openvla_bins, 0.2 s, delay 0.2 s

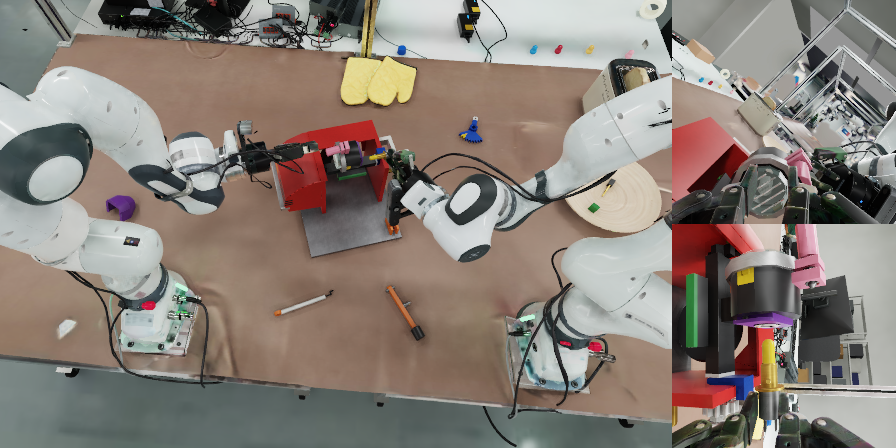R 145 -175 1049, -40 -68 62, -6 -66 -75, 18. L -60 -194 1030, 97 -21 11, 17 29 -94, 26. Camera 1110, 1 -44 -90

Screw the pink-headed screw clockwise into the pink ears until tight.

128 128 128 128 128 128 0 128 128 128 50 145 119 120
